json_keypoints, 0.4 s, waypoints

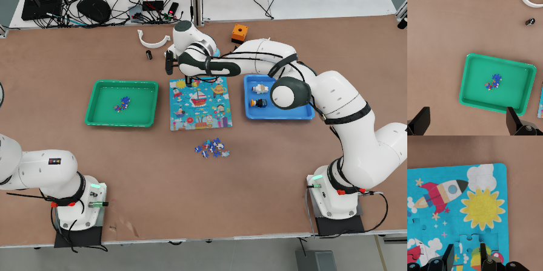R 531 63 44, 0 0 -100, 100 -2 0, 34. L 530 491 506, 0 4 -100, 10 -99 -4, 90. Camera -233 9 1076, 41 0 -91, -4 -100 -1
{"right": {"points": [531.3, 63.0, 164.3, 503.9, 63.6, 44.4, 558.3, 62.6, 44.3]}, "left": {"points": [529.8, 486.7, 625.7, 535.7, 436.9, 503.7, 524.5, 545.8, 507.9]}}

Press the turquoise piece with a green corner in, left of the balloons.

{"right": {"points": [531.5, 61.6, 155.8, 512.3, 61.8, 35.9, 550.3, 61.2, 35.8]}}
